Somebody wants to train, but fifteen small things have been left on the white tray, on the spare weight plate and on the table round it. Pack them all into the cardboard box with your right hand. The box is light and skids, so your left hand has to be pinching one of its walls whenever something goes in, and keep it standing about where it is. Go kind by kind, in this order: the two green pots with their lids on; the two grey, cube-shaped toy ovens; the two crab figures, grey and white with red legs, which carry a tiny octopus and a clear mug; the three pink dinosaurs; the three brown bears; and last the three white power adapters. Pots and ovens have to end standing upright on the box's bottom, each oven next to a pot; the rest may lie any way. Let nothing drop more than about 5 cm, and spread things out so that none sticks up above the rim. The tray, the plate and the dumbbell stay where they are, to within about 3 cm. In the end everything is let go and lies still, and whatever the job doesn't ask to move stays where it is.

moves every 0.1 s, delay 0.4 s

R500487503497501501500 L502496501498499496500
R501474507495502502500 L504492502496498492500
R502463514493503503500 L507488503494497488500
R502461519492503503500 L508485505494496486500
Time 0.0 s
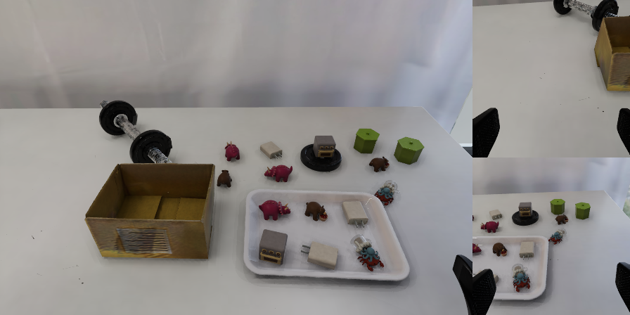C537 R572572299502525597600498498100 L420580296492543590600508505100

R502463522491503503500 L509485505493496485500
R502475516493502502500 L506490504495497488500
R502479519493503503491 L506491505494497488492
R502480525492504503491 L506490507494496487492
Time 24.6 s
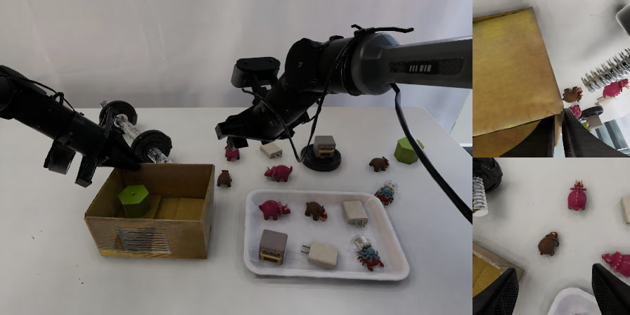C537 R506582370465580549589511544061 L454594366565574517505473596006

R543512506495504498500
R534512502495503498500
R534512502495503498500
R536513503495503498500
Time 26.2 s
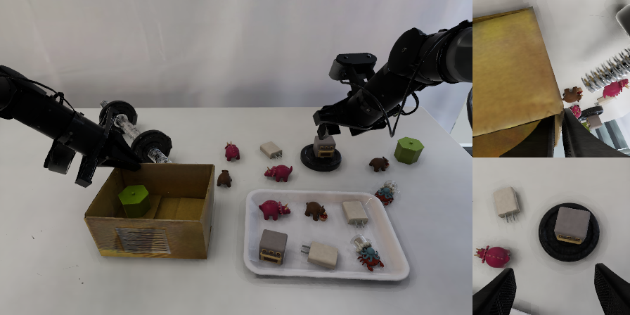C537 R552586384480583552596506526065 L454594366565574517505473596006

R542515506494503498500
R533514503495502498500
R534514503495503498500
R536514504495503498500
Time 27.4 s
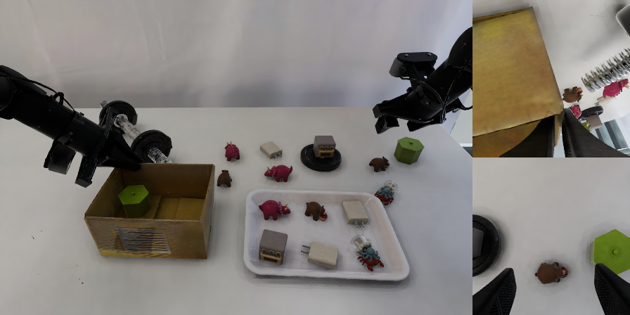C537 R585590394491586551599503513065 L454594366565574517505473596006

R515512498495501500500
R514512498495501500500
R513512496496501500500
R512512496496501501500
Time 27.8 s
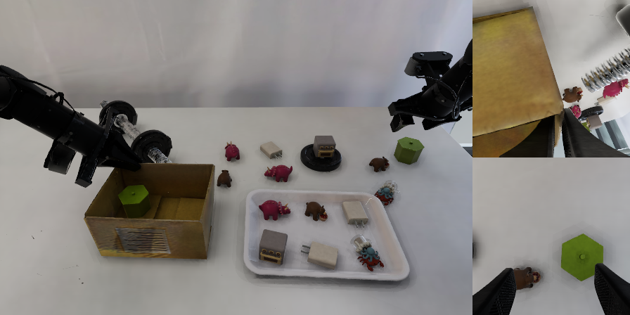C537 R593590396494586550599501510065 L454594366565574517505473596006

R511512496496501501500
R511511497496501501500
R510511496495501500500
R507511495495501501500
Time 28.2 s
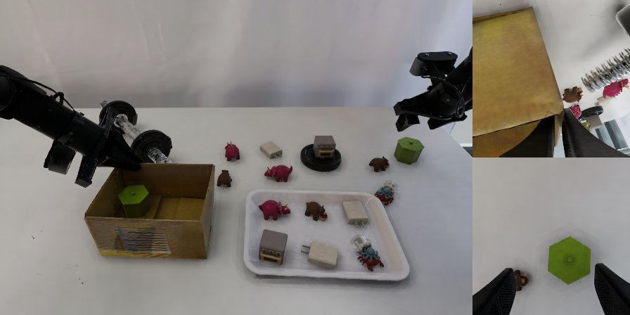C537 R596591397495587550600500510065 L454594366565574517505473596006

R505511494496501501500
R504511493496501501500
R503511494496500501500
R503511494496500501500
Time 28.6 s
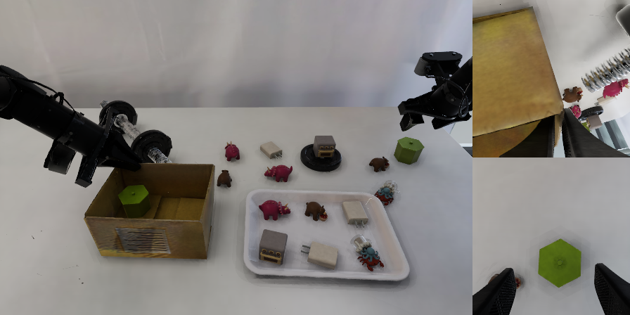C537 R599591398496587549600500509065 L454594366565574517505473596006

R503511494496500501500
R503509494497501501500
R501506496
R500504498
R500502499
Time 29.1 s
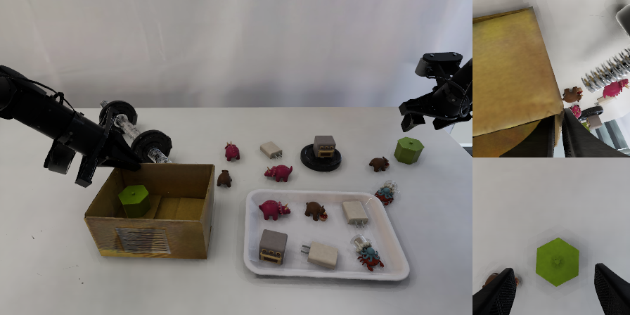C537 R600592397495588548600500509065 L454594366565574517505473596006

hold
R499509502497503500500
R500516505496505500500
R499524508495507500500
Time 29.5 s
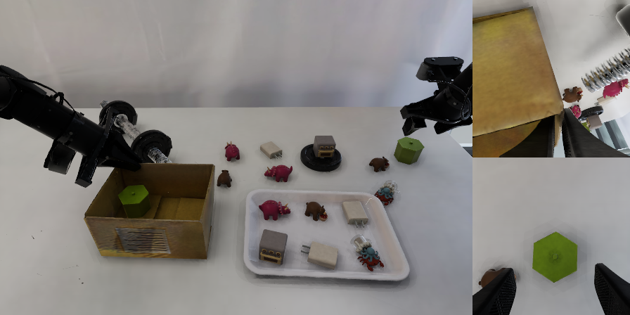C537 R600593397495588547600501508065 L454594366565574517505473596006

R498526510495506500500
R496523510496505500500
R496515508498503499500
R497511507
R497508507
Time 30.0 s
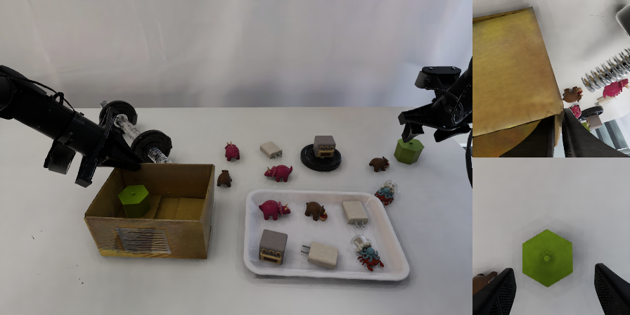C537 R602600397498590543600502501065 L454594366565574517505473596006

R497507507
R498506508
R498504509503500499500
R498500509503500499500
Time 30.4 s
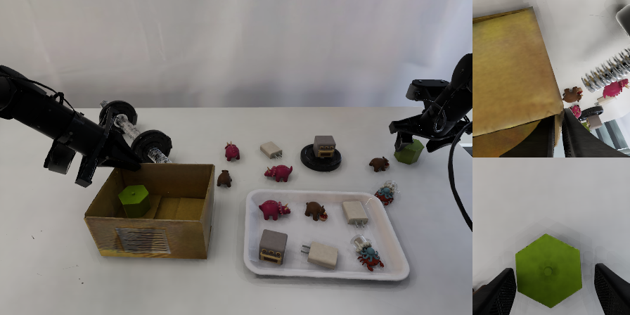C537 R601608399499592538600502497065 L454594366565574517505473596006

R498496509504499499500
R498494508504499499495
R498494507503499499495
R498494507503500499492
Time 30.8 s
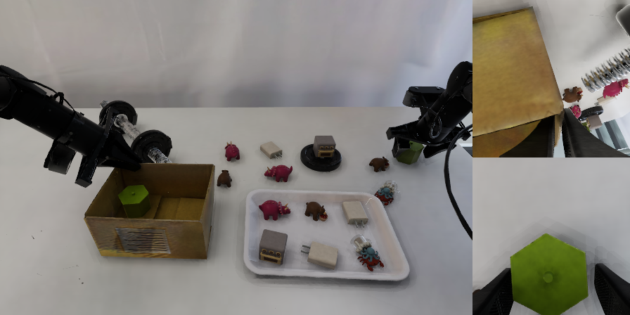C537 R601611399499593537600502497065 L454594366565574517505473596006

R497494507503500499492
R498495505503500499492
R499497504502500500492
R500498502501500500492
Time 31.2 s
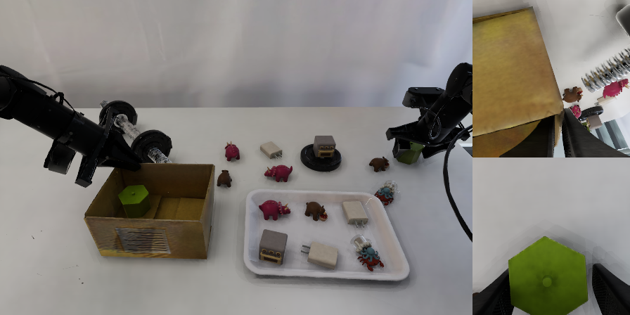C537 R601611400499593538600502497059 L454594366565574517505473596006

R500498500500500500492
R500499500500500500492
R500499500500500500495
R500499500500500500495
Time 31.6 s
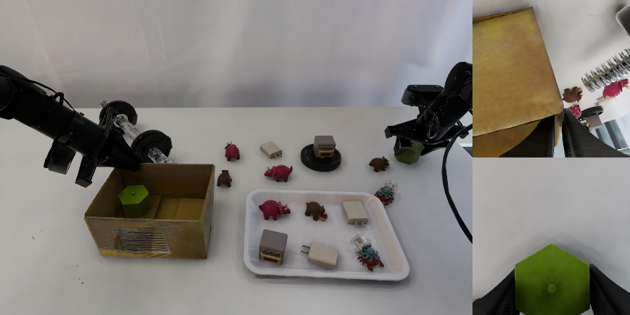C537 R600610401500592540600501498049 L454594366565574517505473596006

R500494500500500500506
R500490499
R500492499
R499496498
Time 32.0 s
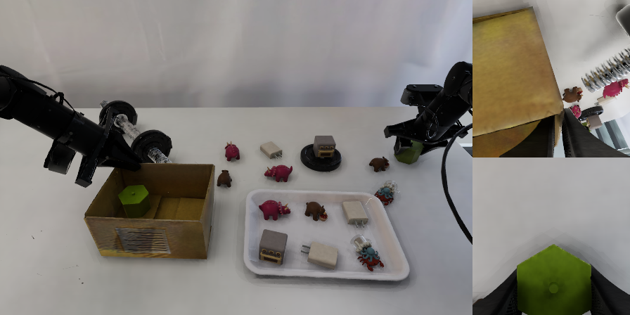C537 R600610401500592540600501498047 L454594366565574517505473596006

R500497498
R500498497
R500499497
R500499497
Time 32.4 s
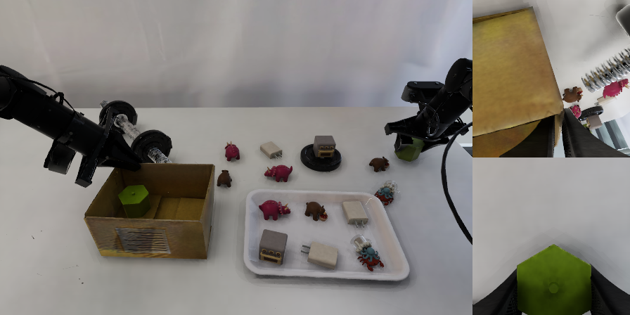C537 R600608402500591541600501498047 L454594366565574517505473596006

R500499498
hold
hold
hold
hold
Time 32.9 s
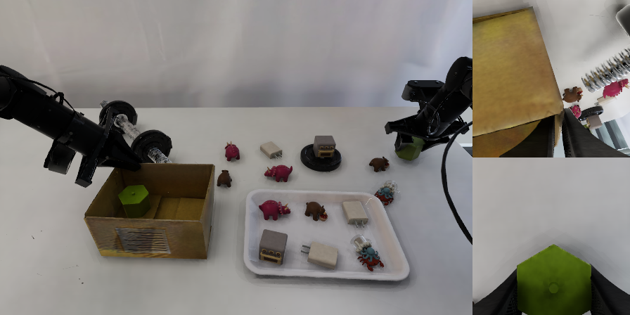C537 R600608401500592540600501498047 L454594366565574517505473596006

hold
R498486496
R497473492500499500500
R483459487500495500500
R470452483500492500500
R457454480499489500500
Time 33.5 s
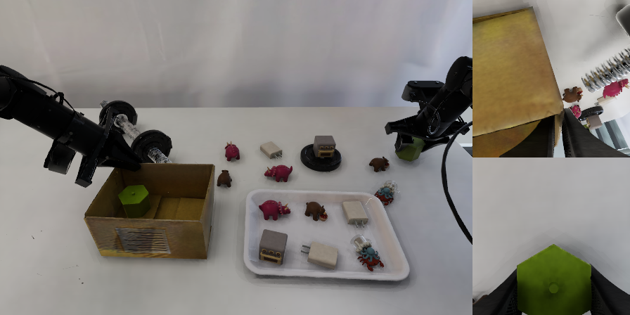C537 R600607401500592540600501498047 L454594366565574517505473596006

R446459480499487500500
R446472481499487501500
R450483482498489501500
R454490484498490501500
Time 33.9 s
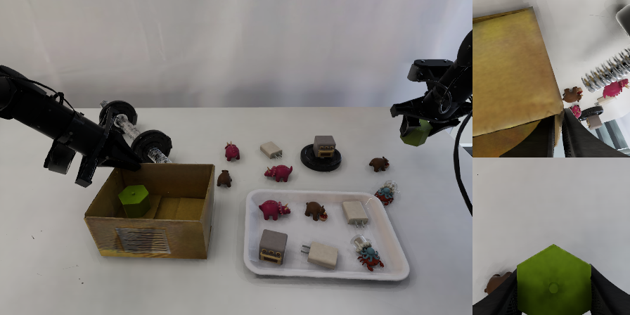C537 R596593397499591541600501501047 L454594366565574517505473596006

R468496489499493501500
R468499488499493501500
R464501488499493501500
R458501487500492501500
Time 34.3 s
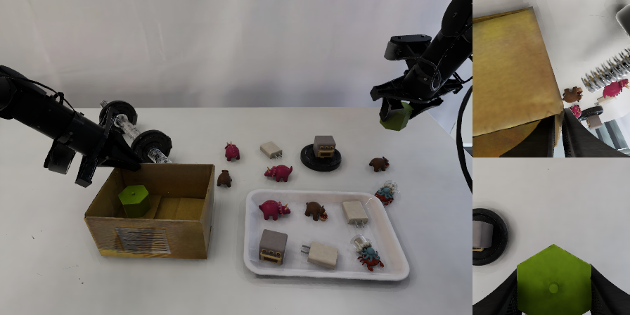C537 R579581392494591541599500514047 L454594366565574517505473596006

R466500492501494501500
R465501493501494501500
R463502492501494501500
R459503489501494501500
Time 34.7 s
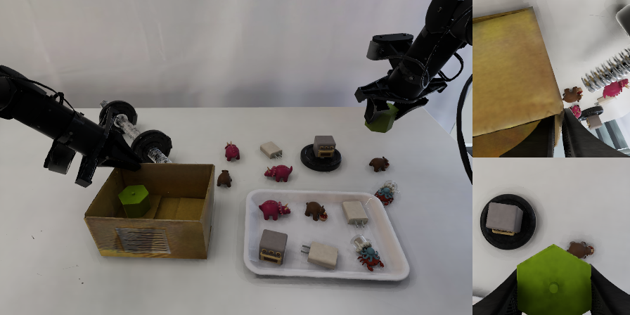C537 R569580386491592538598500522047 L454594366565574517505473596006

R467503492501495501500
R466503492501495501500
R464503491501495501500
R460503489501494501500
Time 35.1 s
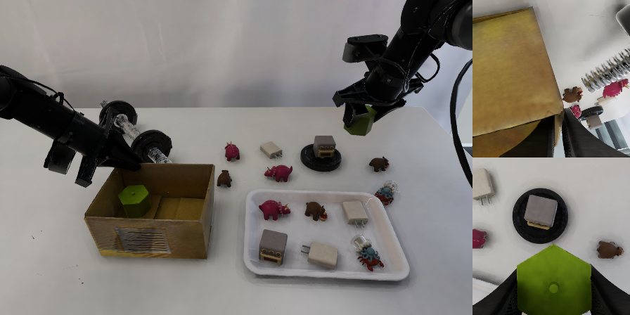C537 R558579383489592537596500529047 L454594366565574517505473596006

R469503492501496501500
R466503492501495501500
R464503490501494501500
R460503489501494501500
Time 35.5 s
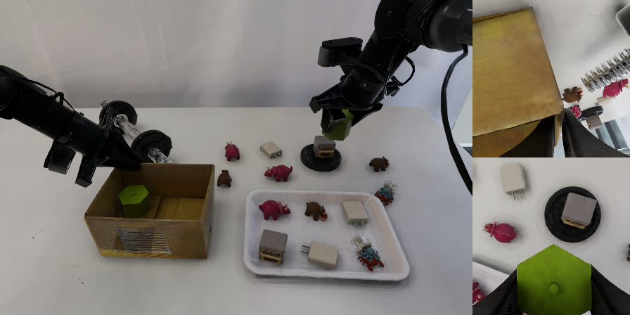C537 R545579378485592536593501536047 L454594366565574517505473596006

R469503492501495501500
R467503491501495501500
R465503490501494501500
R460503489501494501500
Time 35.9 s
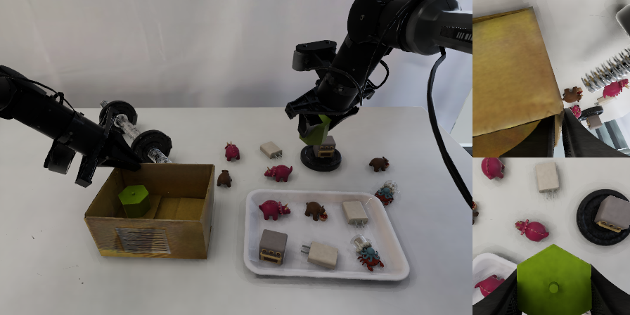C537 R535579375483592535591501542047 L454594366565574517505473596006

R469503492501495500500
R467503491501495500500
R464502492501495500500
R460503491501494501500
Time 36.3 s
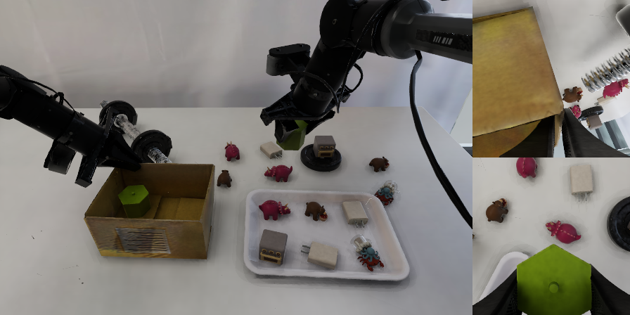C537 R523580371480592534588502548047 L454594366565574517505473596006

R469505493501495500500
R468507491500495500500
R464507490499494500500
R460506489499494500500
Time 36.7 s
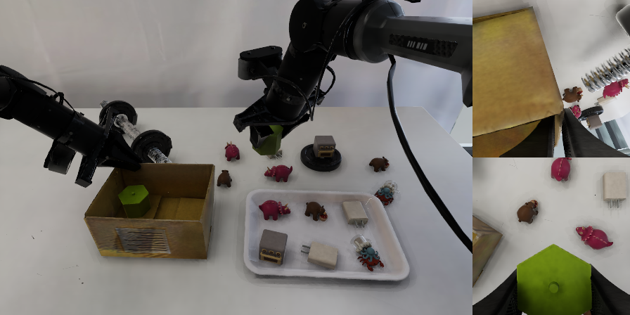C537 R512579367478592534585501553047 L454594366565574517505473596006

R469507490499495499500
R469507489499495499500
R465508488499494499500
R461507487499493499500
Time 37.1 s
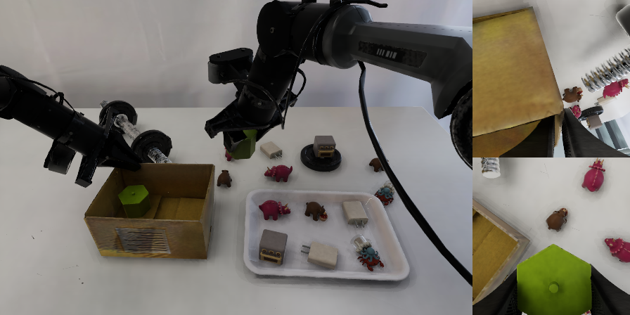C537 R500579364475591533581501559047 L454594366565574517505473596006

R470508489498495499500
R469509488499495499500
R466511488499495499500
R461511488499494500500
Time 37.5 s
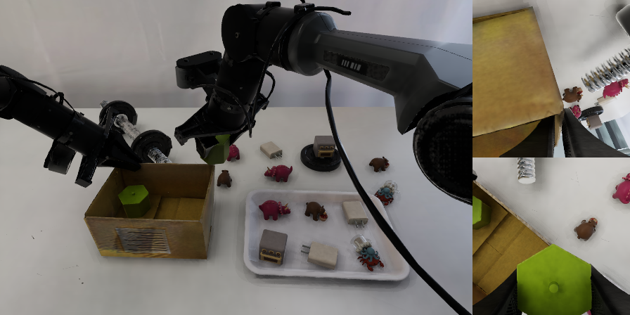C537 R489579360472591531577501564047 L454594366565574517505473596006

R470511490499495500500
R479524492499496499500
R486537495498498498500
R488546498498498499500
